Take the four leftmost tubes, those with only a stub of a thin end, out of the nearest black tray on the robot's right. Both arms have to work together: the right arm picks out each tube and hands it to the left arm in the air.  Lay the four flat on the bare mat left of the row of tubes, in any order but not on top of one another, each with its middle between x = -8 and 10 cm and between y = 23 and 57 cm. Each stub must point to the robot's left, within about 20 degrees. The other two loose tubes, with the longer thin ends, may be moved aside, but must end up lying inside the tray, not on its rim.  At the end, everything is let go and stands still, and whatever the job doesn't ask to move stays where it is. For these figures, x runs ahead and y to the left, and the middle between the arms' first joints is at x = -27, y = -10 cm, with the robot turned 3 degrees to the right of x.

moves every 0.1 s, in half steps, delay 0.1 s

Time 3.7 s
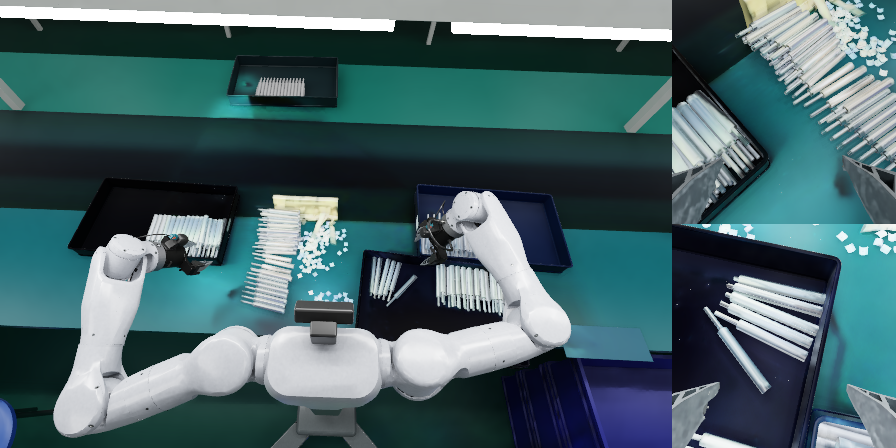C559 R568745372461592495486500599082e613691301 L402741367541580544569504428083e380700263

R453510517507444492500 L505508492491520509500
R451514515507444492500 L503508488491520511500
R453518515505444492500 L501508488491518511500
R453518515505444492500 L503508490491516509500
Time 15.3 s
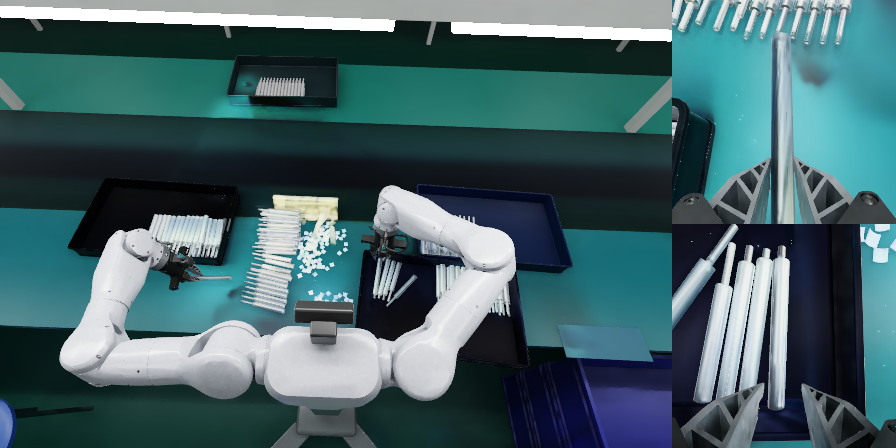C559 R541766375496598479402499518024e590675333 L391771360546589501502500400015e376695285

R508510500 L492506497
R506502502
R506502502
R506502502
R506502502
R504502502
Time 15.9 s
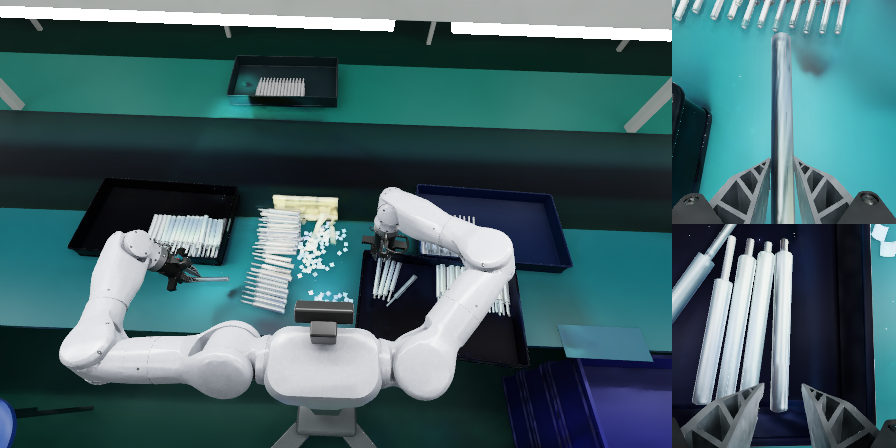C559 R542768375496598479402500518024e590675334 L389772359545589501502500400015e376694286

hold
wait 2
R502508500 L500504500
R502514500 L500510500
R500528502 L500520500
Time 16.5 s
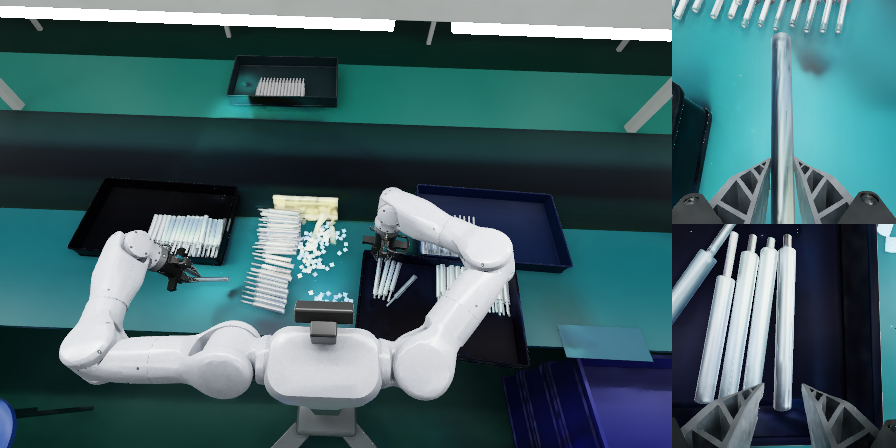C559 R542769375496598479402500519024e590676334 L389773359545589501502500400015e376693287

R500538504 L500530500
R498540500 L498532496
R498536498 L498530494
R498526498 L498522496
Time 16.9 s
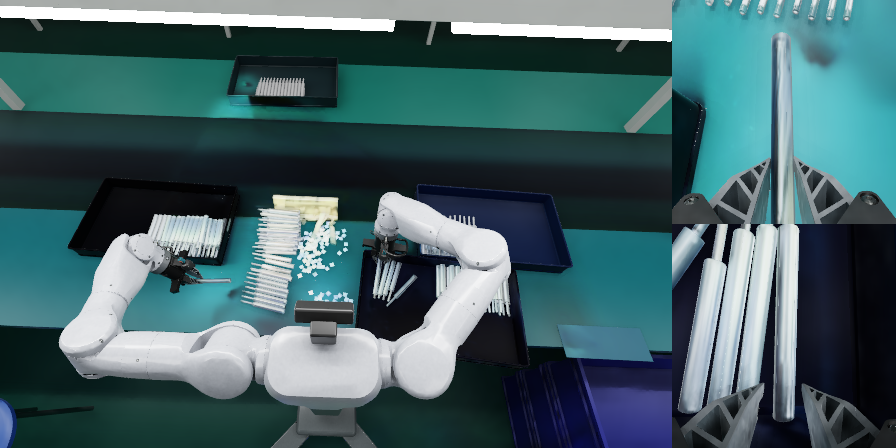C559 R543776376496598480402500519024e589679335 L390778360546589501502500400015e377690290

R498520498 L498518496
R496512500 L498512498
R496508498 L498508496
R496504500500500500476 L500504498500500500514
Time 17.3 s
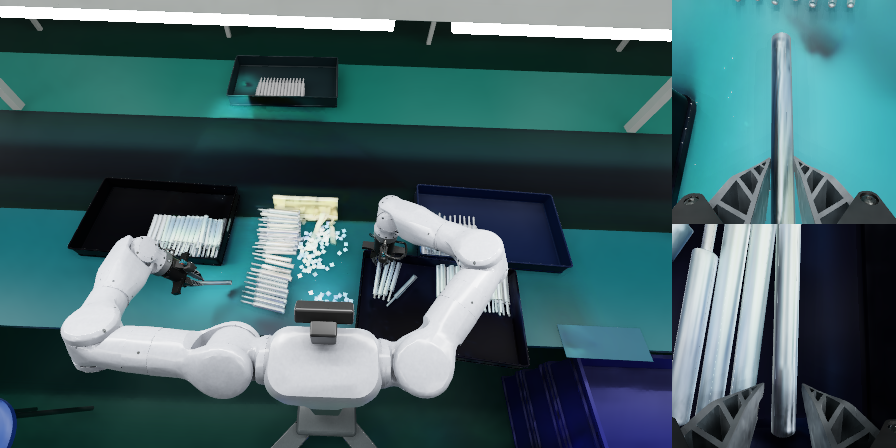C559 R543779376496598479402500519024e588681336 L389781359545589501502500400015e377687293

R498504500500500500476 L500502500500500500512
R498502500500500500486 L500502500500500500509
R498502500500500500486
R498502500500500500486
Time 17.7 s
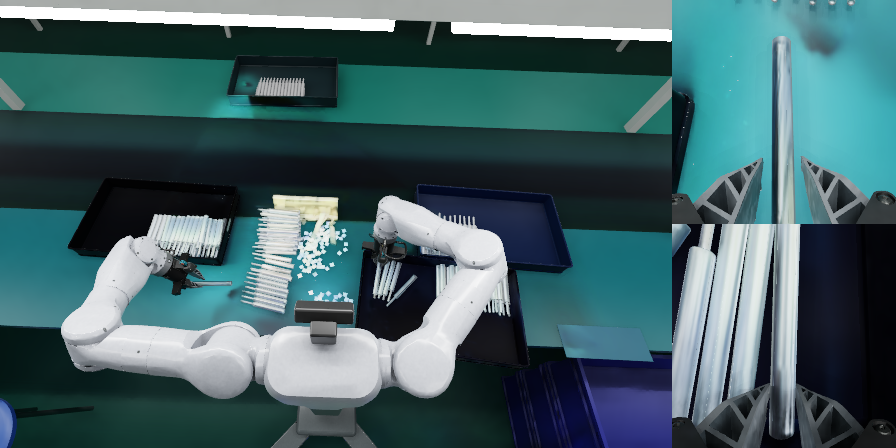C559 R543780376497598479402501519015e588681336 L389782359545589501502500400026e377688292

hold
R498494498 L498490500
R498486498 L498480500
R498460496 L502452504502500500510
R498438494 L506428506502500498510
R490424495502504504490 L533414514506498498506
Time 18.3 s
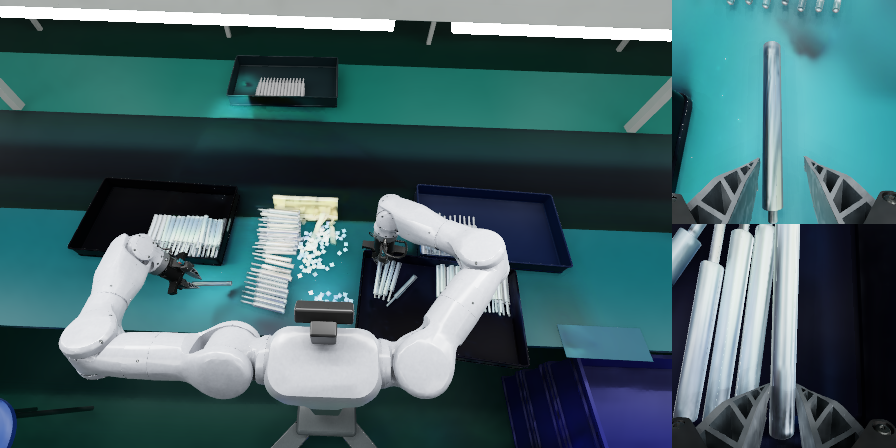C559 R543775375497598479402501519015e589679335 L388776358544590498502497400033e377692288

R484420495502508504490 L551414513506496500500
R464440494504520508490 L587434515506496500500
R445460493505532510490 L607456511504494504500e499498488
R431478488503540512490 L621470507502494504500e498484498
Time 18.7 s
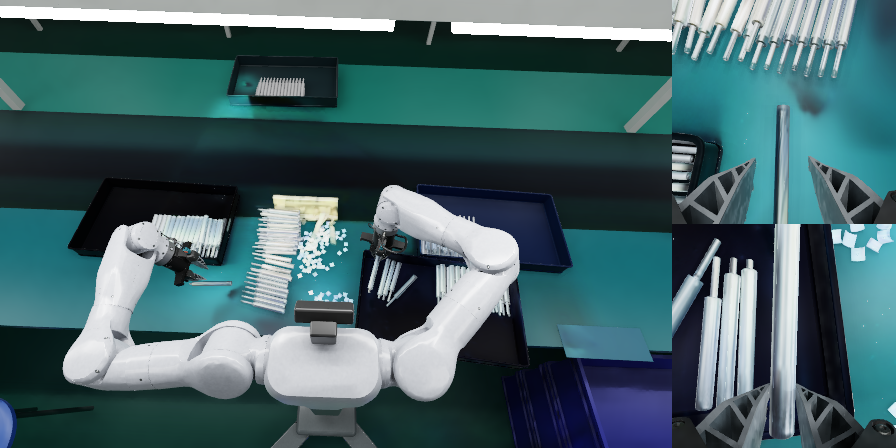C559 R538762374491598481405498531015e591673332 L401761360544590502506499400036e377699283

R423486489505546514490 L622476500498494506500
R421490487505548516490 L622476500498496506500
R421490487503548516490 L622476500500496506500
R421490487503546514490 L622476500500494508500
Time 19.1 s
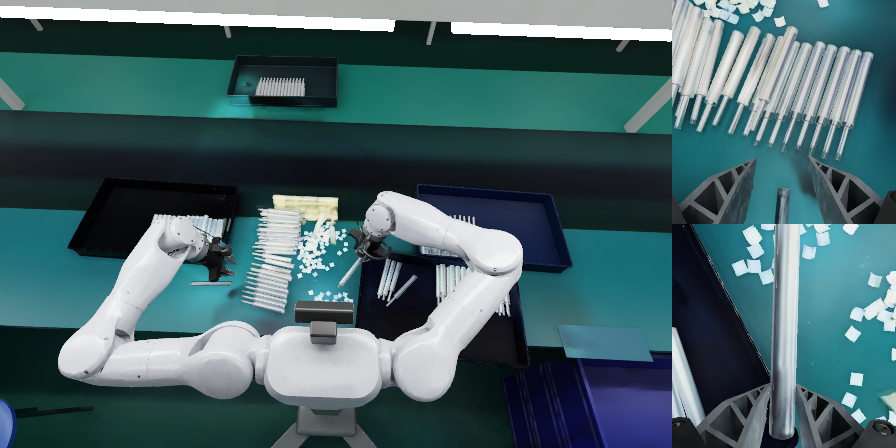C559 R522760372477597490423488562015e592672331 L426756361540591505514499401036e377693286

R421492485503546514490 L622476500499496508500
R421492483503546514490 L620476501499496508500
R421492481503546514490 L616480499499496510500
R423492483503542514490 L614480499499498510500
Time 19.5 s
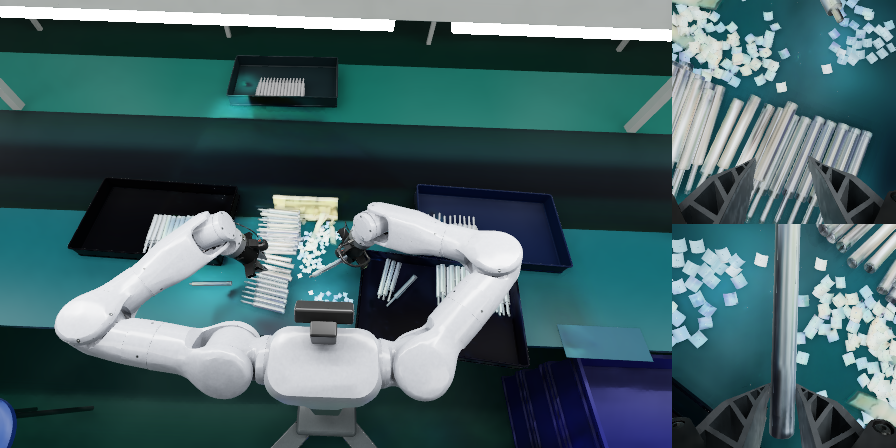C559 R507758371466594504453479586015e592674331 L451751363537593507521500402036e379679299

R427494481503540514490 L612482499499498508500
R445496483501528510490 L584486499500498506500
R461500482500516506490 L556492497
R479498491500508504490 L526496498e521474521
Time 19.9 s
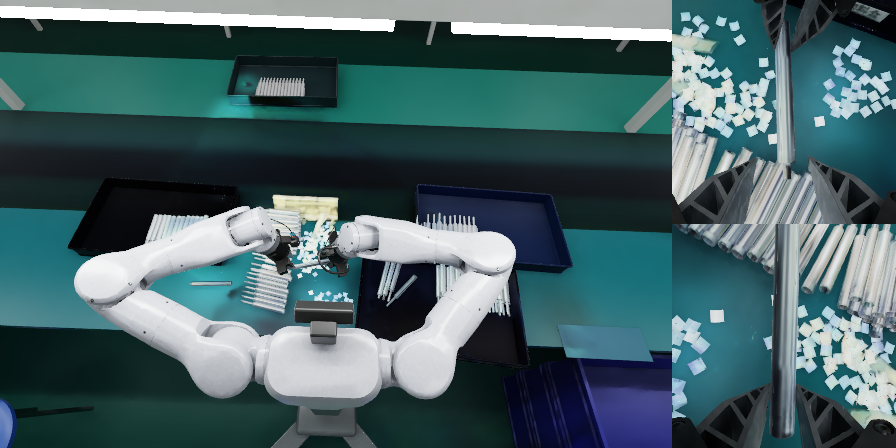C559 R495758369462591516479475594015e590678334 L470747363532594508524500403036e387668315

R489498491 L508500498e512480507
R496498496
R496498496
R496498496
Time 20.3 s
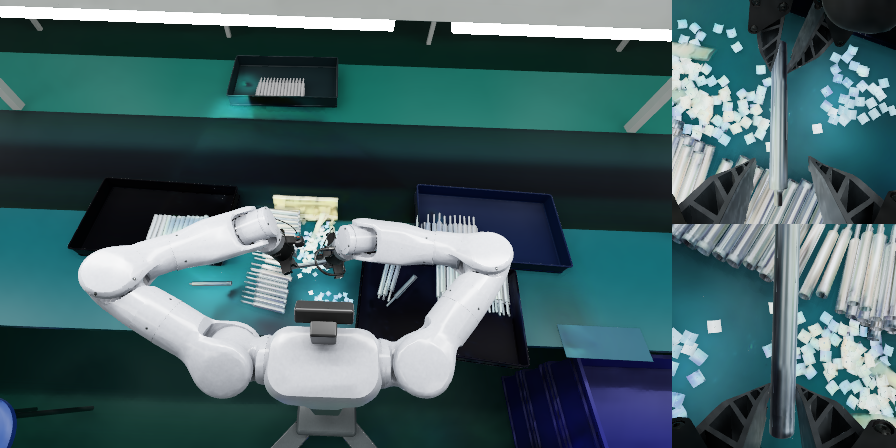C559 R493758368461591516481475595015e590680334 L472747363532594508524500403036e389666317

R496496498
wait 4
L502508502
L506516504
L510532503498502502500
L512544507e530480530
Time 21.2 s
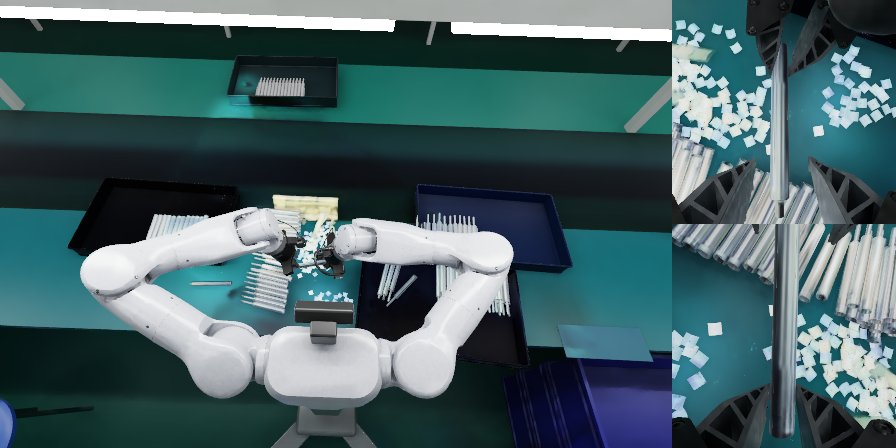C559 R493757368461591516481475595015e590680334 L474749363532594508523501403036e391665318

L510538505e528476526
L502526504
L502512504500502500464
L500506500498502500464
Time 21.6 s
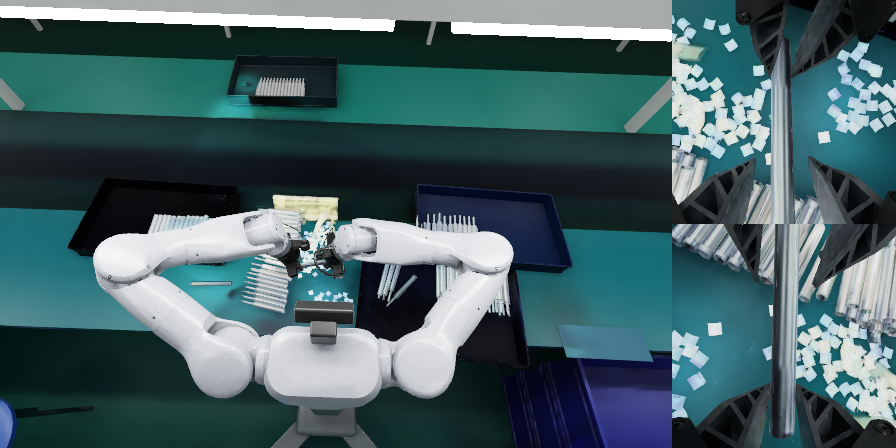C559 R493757368461591516481475595015e590680334 L476755364531595507522500403029e395663323

L498502500500500500479e508486501
L498502500500500500486e508486501
L498502502500500502486
L498502502500500502486
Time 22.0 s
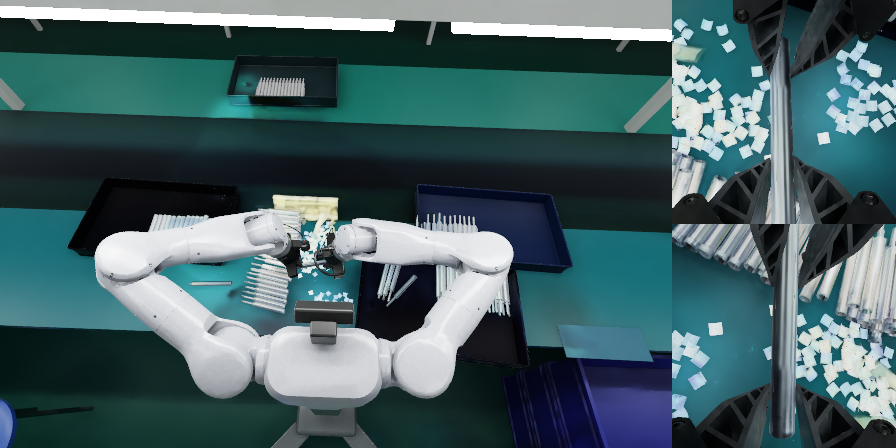C559 R493757368461591516481475595015e590680334 L476756364532595507522500402015e396661323

hold
hold
hold
R500500500500500500514
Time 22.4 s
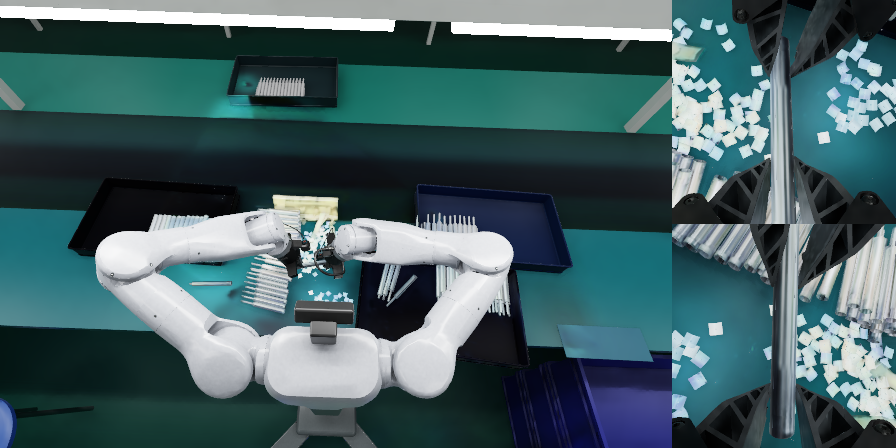C559 R493757368461591516481475595015e590680334 L476756364531595507521500402015e396661323

R500498500500500500510
R508494500500500500507 L488502497
R516492499 L480502493
R536486504500492496500 L451506485e471498458
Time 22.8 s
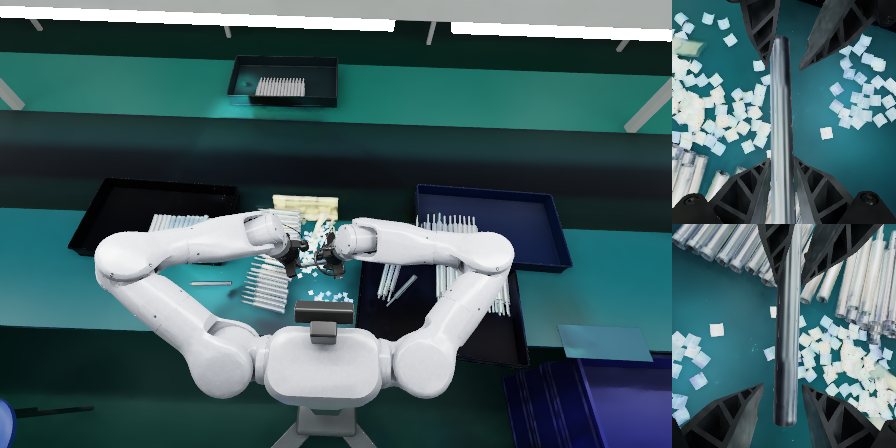C559 R493756368460590516480475595024e590679334 L474757364530595507522501402015e395662321

R552484505500486494500e522464473 L429508480500502496490e456506437
R573490513499472490500 L403510480500504494490
R587498519497458486500 L388508479500506492490
R596504524497456484500 L382508479499506490490
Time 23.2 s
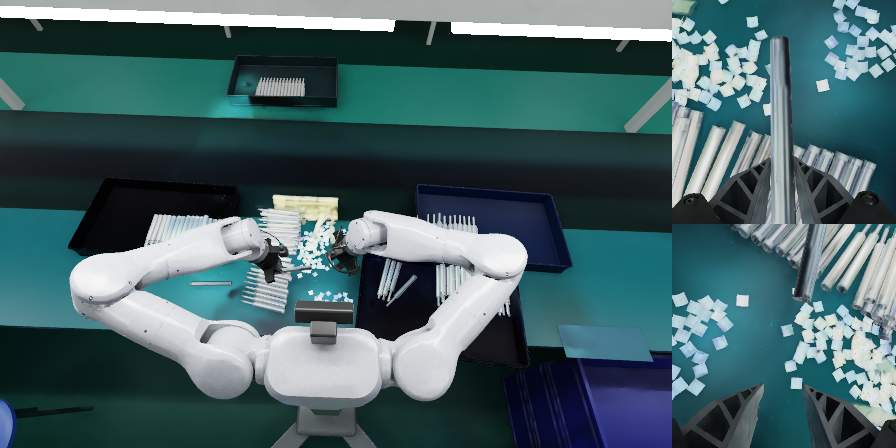C559 R503754367463592507460478589024e594673329 L457759360532595506517500401015e386665309

R594506524497454484500 L381508483501506488490
R594508522495452484500 L389508485503508488490e478530409
R557506516497474490500 L432502494503506490490e497486452
R555506515499474490500 L403504490502506494490e512442467
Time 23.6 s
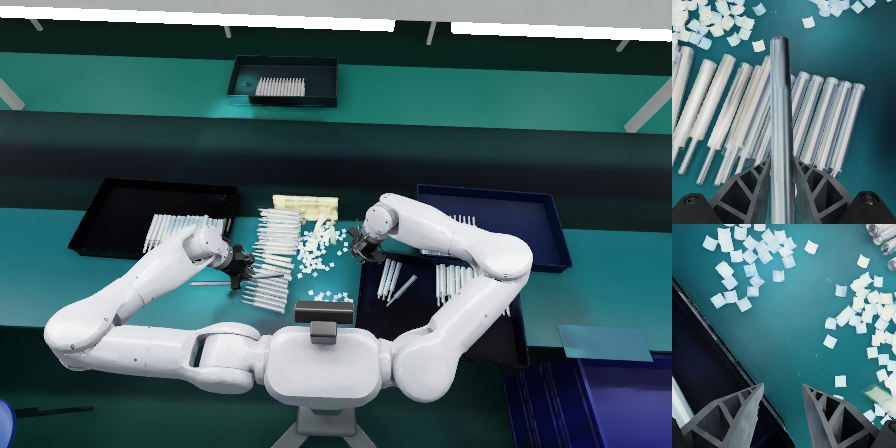C559 R520755370472596493431485571024e595671328 L436761356538592503511499401015e378675290

R575508511497454486500 L383506483502508494490
R591510518495450484500 L362512479500506496490
R585516517495454484500 L371516480500506496490
R581522515497458484500 L377520484500506496490
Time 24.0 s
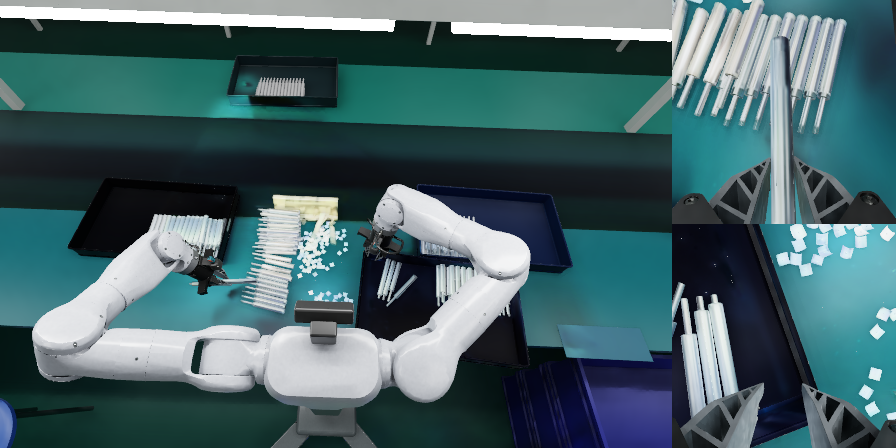C559 R535756372485597483410494544024e594671328 L413763353544590502504500400015e380667286

R563540508497474490500 L397532488
R548558505498488494500 L414544495
R532554498 L446538495
R520540497e496506504 L466528498
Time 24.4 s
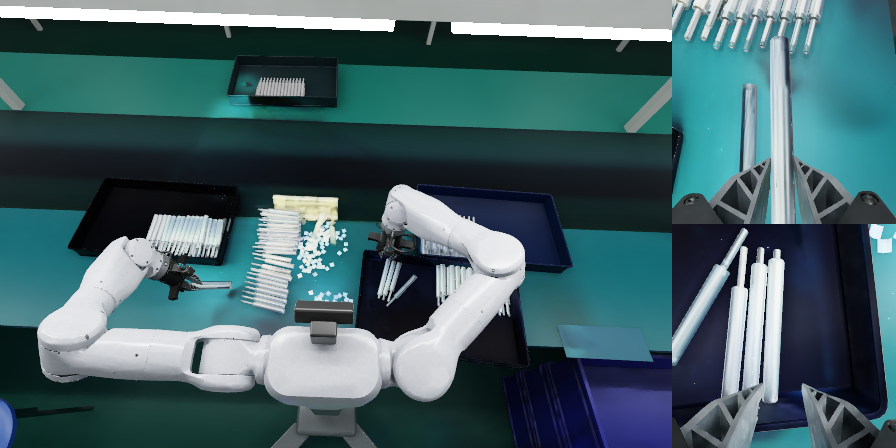C559 R546764374494598481404500526024e593673330 L393770351545589501502500400015e379670286

R510520499e496498502 L486514499
R508506501 L498504500
R504500504
R504500502
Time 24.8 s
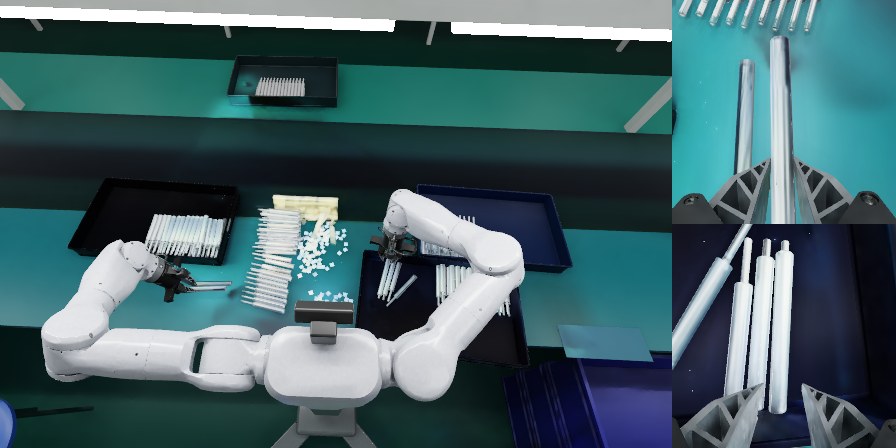C559 R548768374494598480404500527024e593674330 L389772351545589501502500400015e378673287

R504500502
R504502502
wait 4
R500508500 L500504500
R500514502 L500510500
R500526502 L500522500
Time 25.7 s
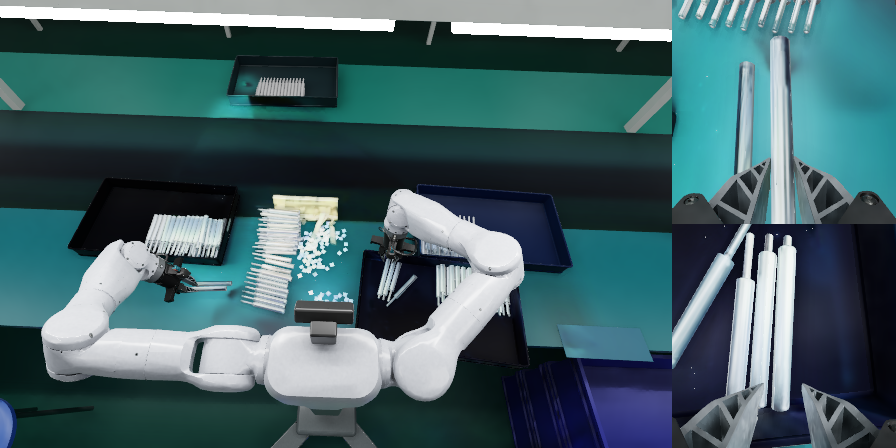C559 R548769374495598480404500527024e593675330 L390773350545589500502500400015e378674287

R500538502 L498530502
R498540500 L500530502
R498536500 L498528502
R498526500 L498522500
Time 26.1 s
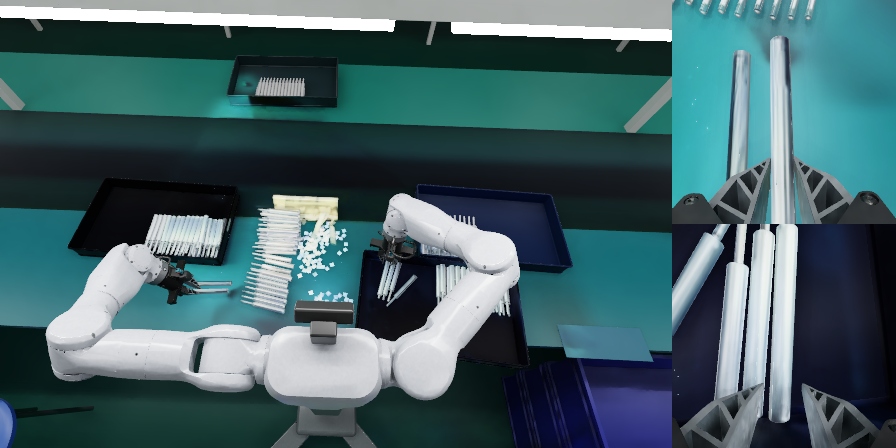C559 R549776375495598480404500527024e592677332 L390778351545589500501500400015e377678288

R498520498 L498518500
R498514498 L498512500
R498510498 L498506502
R498504500500500500476 L498504502502500500514
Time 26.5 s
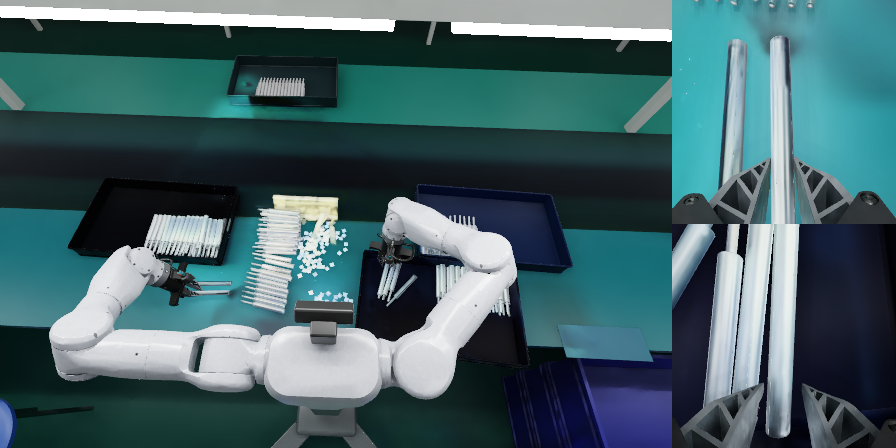C559 R549779375495598480404500527024e592679333 L390781350545589500502500400015e377681288

R498502500500500500476 L498502500500500500512
R498502502500500502486 L498502498500500500509
R498502502500500502486
R498500500500500500486
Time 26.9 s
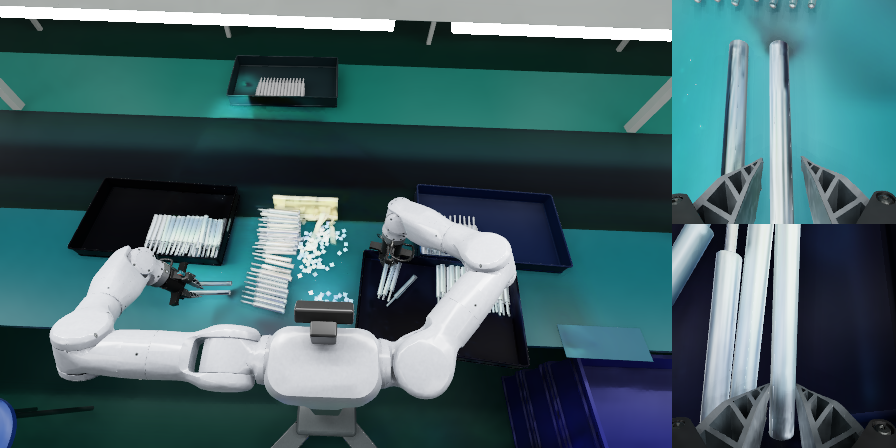C559 R548780375495598480404500527015e591680333 L390782351546589501501500400026e377681288

R498500500
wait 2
R498494500 L496492500
R498486500 L496482500
R498462496 L498452500500500500510
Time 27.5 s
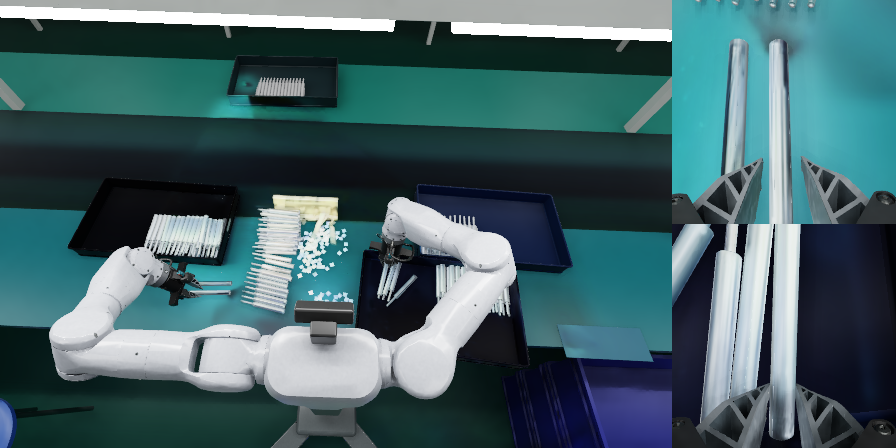C559 R548779375495598480404501527015e591679333 L389781351546589501502500400026e377679288

R498442494 L502428500500500500510
R492428497502502502490 L522418505500500502506
R486422495502506504490 L546420505500498504500
R464438494502518508490 L581438511500496504500
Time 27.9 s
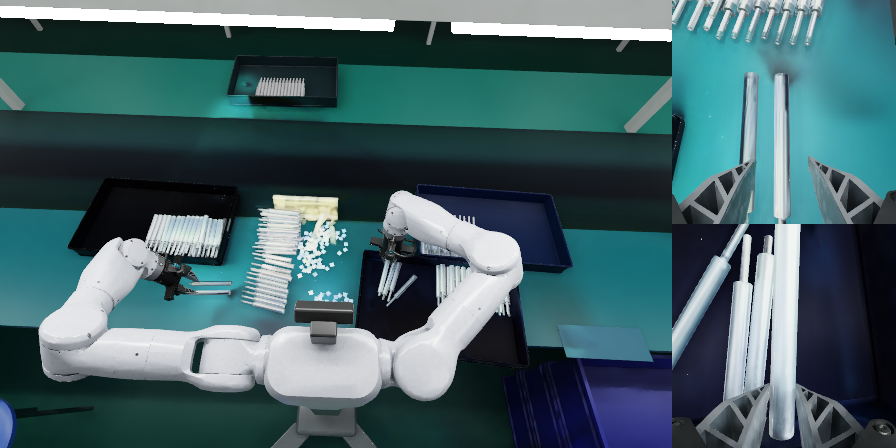C559 R547768373495598479404501529015e593674330 L392767351545589501503500400036e379670286

R446456495505528510490 L605458515500494506500
R425474491505536512490 L623468516500494504500
R413484489505542514490 L625470516500494504500e509480511
R409490488505544514490 L627472516500496504500e505492520
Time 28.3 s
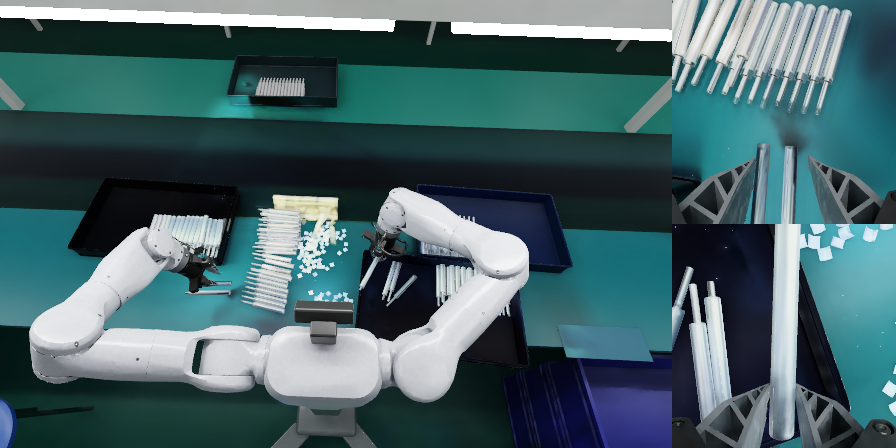C559 R535761372483597485414493551015e594671328 L413759355541591504510500401036e381663285

R409492488505544514490 L625476512498496504500
R409492488503544514490 L629474514500494504500
R409492486503544514490 L631474514500494504500
R409492486505544514490 L631474514500496502500
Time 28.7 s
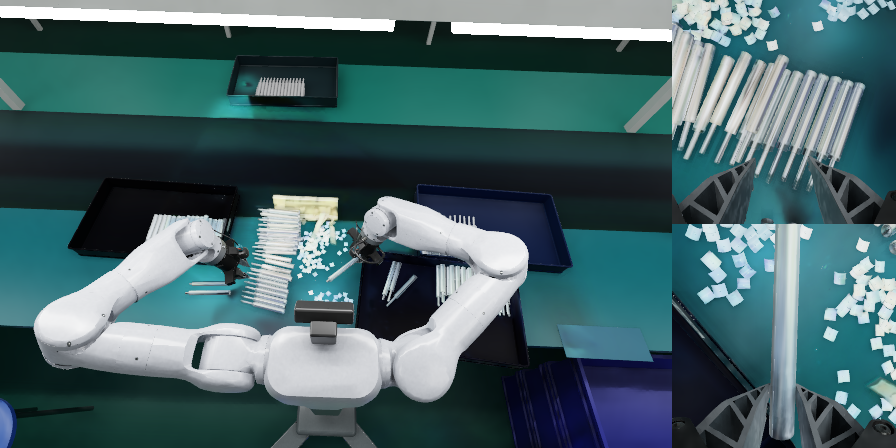C559 R517759371471596497439484577015e593671329 L437754358536593506517500402036e382663292

R409494484505542514490 L629478512498496502500
R413494481503540514490 L621482509496496506500
R417496481503536514490 L615484507499498508500
R439498484501524510490 L584488505500500506500
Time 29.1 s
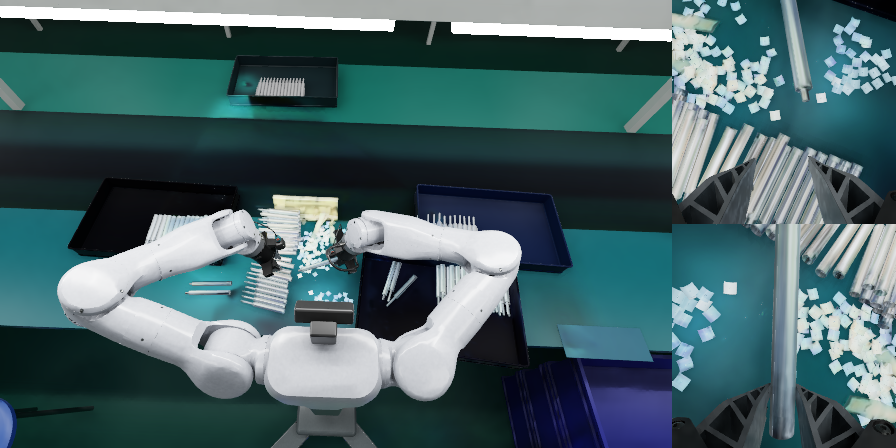C559 R500758370463592512470476592015e591674332 L463748362534594508524500403036e388659307

R459498485498514506490 L556492501498500504500
R480498493500508504490 L526496500
R490498493 L508498501
R496500494
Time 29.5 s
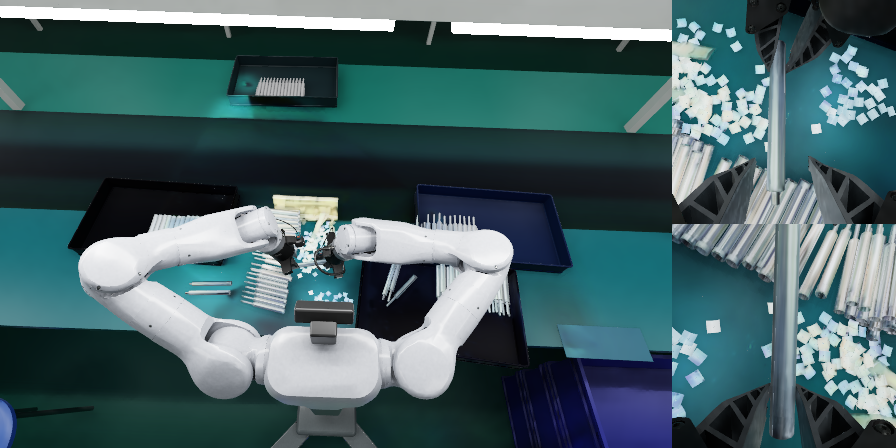C559 R493758369461591517481474595015e589678335 L473747363532595508524500403036e395654316

R498498498
R498498498
R498498498
R498498498
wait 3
L502508502
L504518504500502500500
L510532503
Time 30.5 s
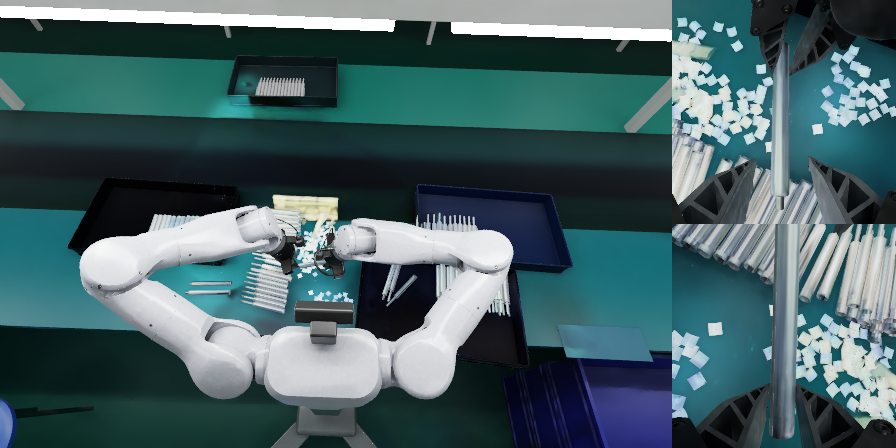C559 R493758368461591516481475595015e589678335 L473748363531595508524500403036e396655317

L514544505500504500500
L512538501e522498529
L508526501e517496519
L502514502500502502464
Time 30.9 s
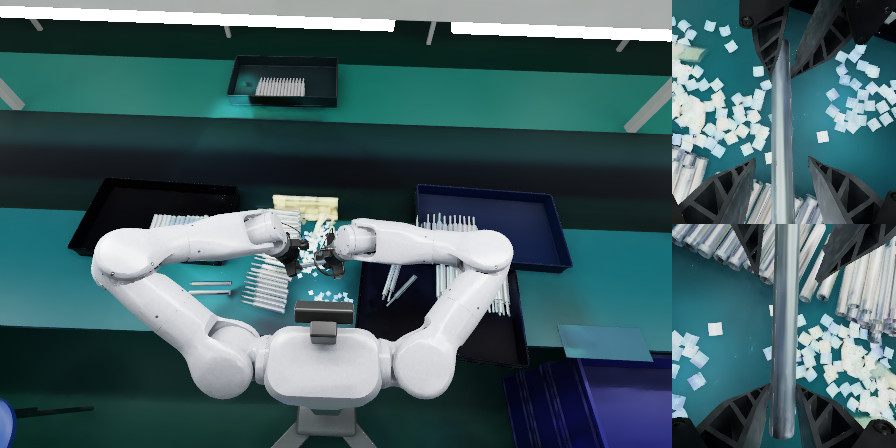C559 R493758368461591516481475595015e589678335 L475755364532594507522500403036e398655322

L500508498500500500464
L500502500500500500479
L500502500500500500486
L500502500500500500486
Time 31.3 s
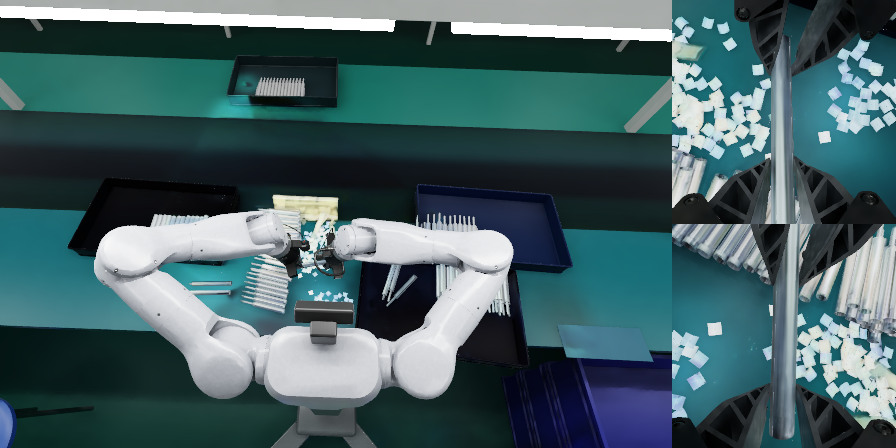C559 R493758368461591517481474595015e589678334 L476756364531595507522500402015e399655323

L500502500500500500486
R500498500500498500514
R500498500500498500510
R506494500500500500507 L488502497
R514490501 L478502493
R536484502500494496500 L449506483498502498490
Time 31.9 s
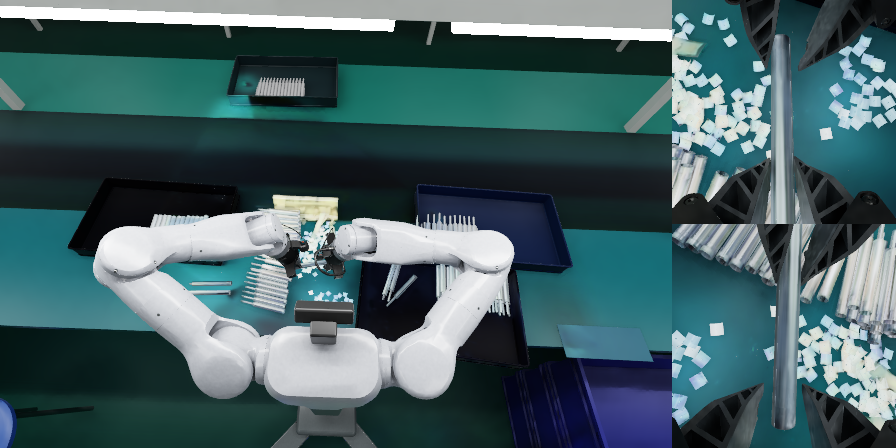C559 R493757368461591516480475595024e590677334 L474757364531595508522501402015e398656321

R552480505500486494500 L427510479
R575488511500472492500 L402512472500502494490
R591498516497460488500 L390510465501506492490
R601504520497454484500 L383508463501506490490
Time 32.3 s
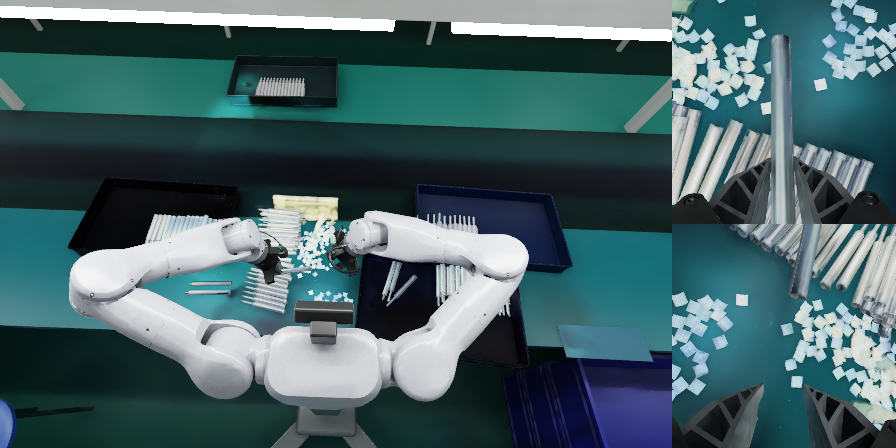C559 R504754367462592507462478590024e594673329 L456759359532594506517500402015e388660308

R601506520497452484500 L384506465501508488490e454552379
R601506518497452484500 L382506469501506488490e490492408
R601508518497452484500 L374508468501508490490
R601508518495452482500 L362510467502506496490
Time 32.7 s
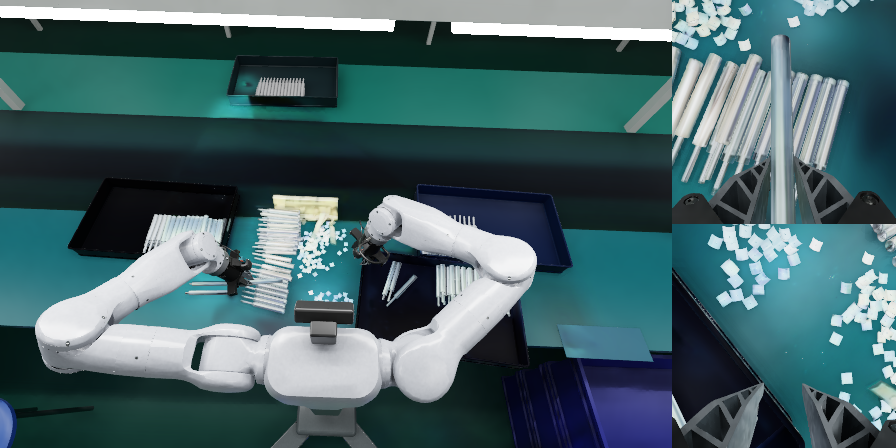C559 R524756369473596492429486569024e596670326 L433761351541591503509499400015e381665288

R601508518495450482500 L364512464500506496490
R593514516497454484500 L370516466500506496490
R587522513497458486500 L376522472500504498490
R568540506497474490500 L395534481
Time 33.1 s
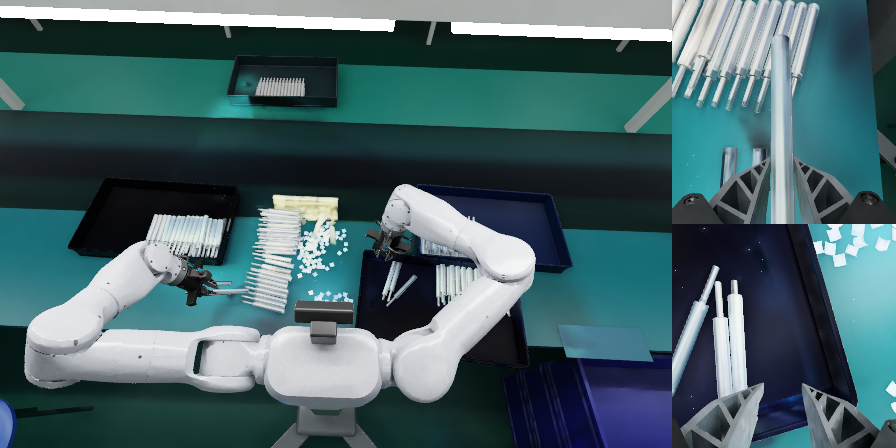C559 R543758372489598482408496538024e596671326 L407764344545589501502500400015e383659283

R550556505498488494500 L411544490500500500490
R532550498e496510506 L441538494
R520538499e496504504 L462528496
R512518501 L484514499
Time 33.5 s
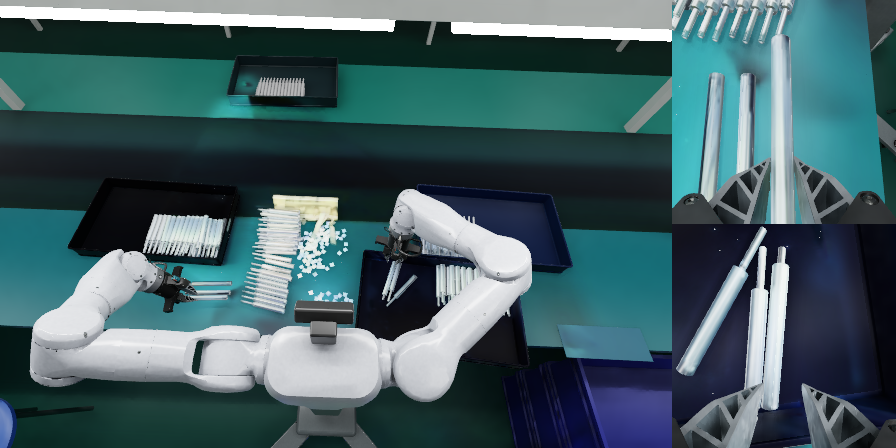C559 R552767372493598480404499530024e596673327 L391771342545589501502501400015e381664284

R506506502 L496504498
R504502500
hold
R504502502
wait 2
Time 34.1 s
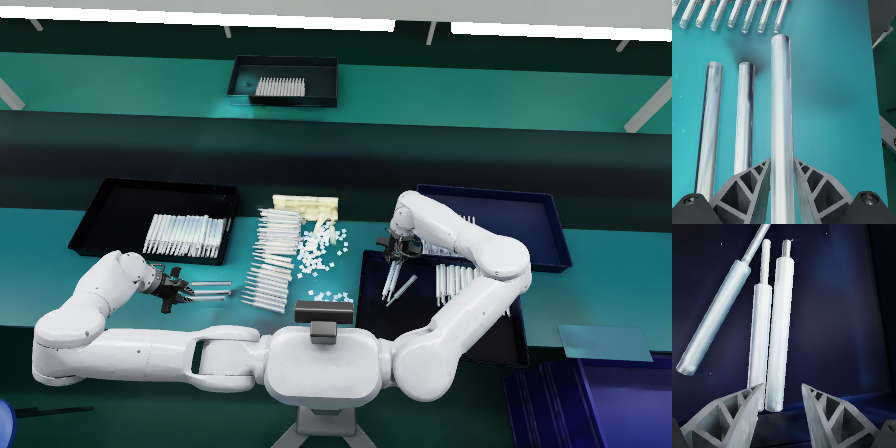C559 R552768372494598480404500530024e596674327 L389772342545589501502500400015e380666284

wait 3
R500506500 L500506500
R502514500 L500510500
R502528502500504500500 L500522500
R504538502 L500530500
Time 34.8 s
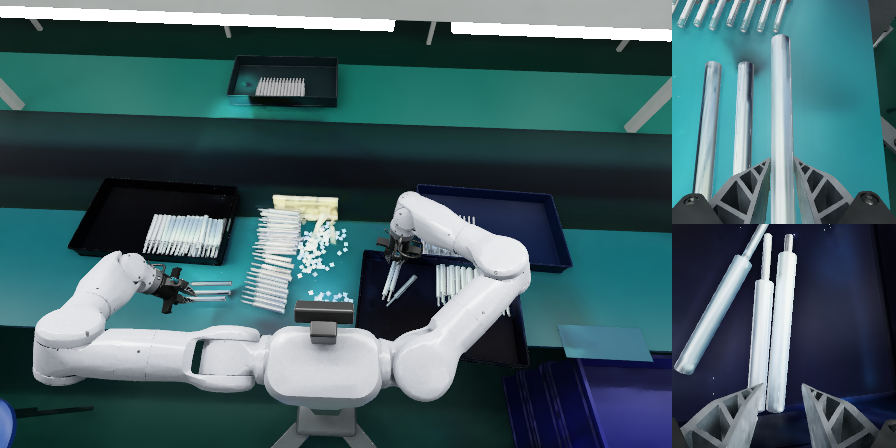C559 R553770373494598480405500530024e596675328 L390774342545589501502501400015e380667285

R504538500 L500532500
R502534498498502500500 L500532500
R500526500 L500524500
R500522500 L500518500
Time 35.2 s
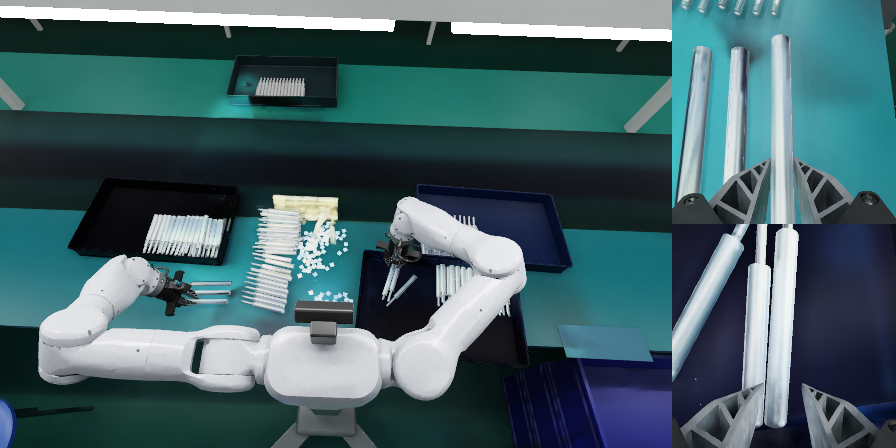C559 R553777373493598480405500531024e595678329 L390779342545589501502500400015e379671286

R500514500 L498512500
R500508498 L500508500
R500504500502502500476 L498504500500500500514
R500504500500502500476 L498504500500500500512
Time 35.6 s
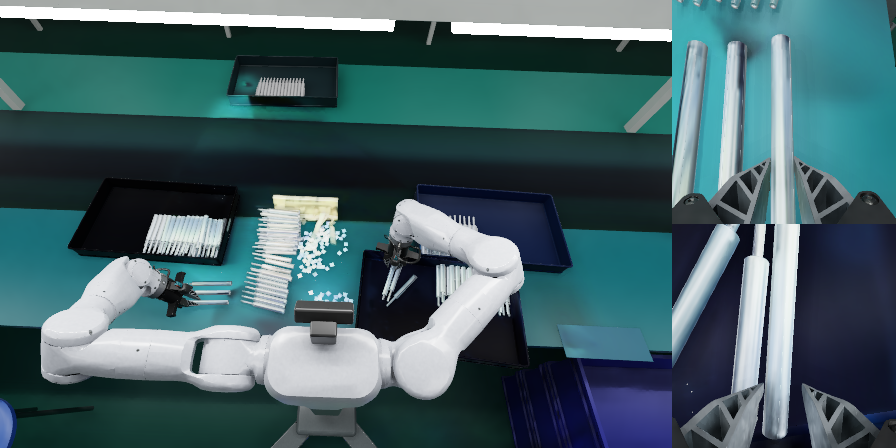C559 R553779373493598480405500532020e595679330 L390781342545589501502500400016e378672286

R498502498500500500485 L498504500500500500509
R498500498500500500485
R498500498500500500485
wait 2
R498494498 L498490500
R498486498 L498480500
